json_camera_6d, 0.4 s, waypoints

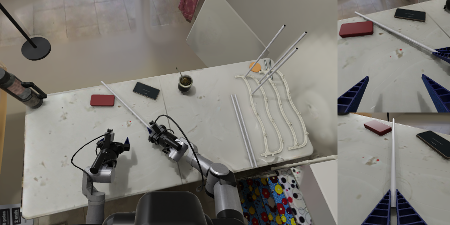R -122 89 1233, -66 -38 65, 68 -66 31, 11. L -279 136 1114, 8 -50 86, 99 11 -2, 103. Camera 1216, 5 -36 -93
{"right": {"position": [-0.122, 0.089, 1.233], "rotation": [-0.316, -0.645, -0.696, 0.682, -0.664, 0.306], "gripper": 0.011}, "left": {"position": [-0.279, 0.136, 1.114], "rotation": [0.085, -0.857, -0.508, 0.993, 0.112, -0.023], "gripper": 0.103}}

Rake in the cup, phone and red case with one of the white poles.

{"right": {"position": [-0.120, 0.108, 1.225], "rotation": [-0.380, -0.583, -0.718, 0.553, -0.766, 0.329], "gripper": 0.000}, "left": {"position": [-0.279, 0.136, 1.114], "rotation": [0.085, -0.857, -0.508, 0.993, 0.112, -0.023], "gripper": 0.103}}
